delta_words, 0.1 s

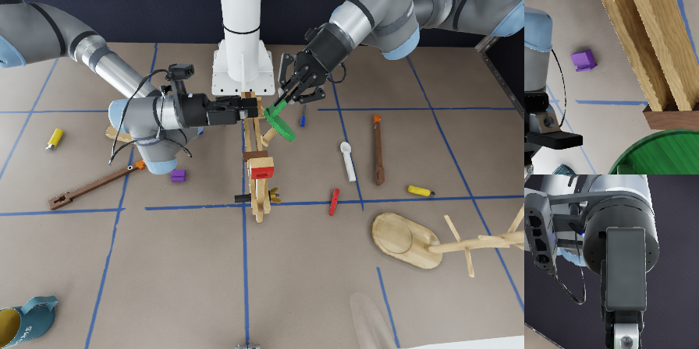R 8 397 354, 100 -7 7, 2 -54 -84, 83. L 60 389 359, -63 64 -43, 77 54 -34, 11. Camera 703, 4 91 41, 100 -5 0

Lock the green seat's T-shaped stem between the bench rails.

R left 32 down 1 near 1 tipaway 0 open 1 L close 11
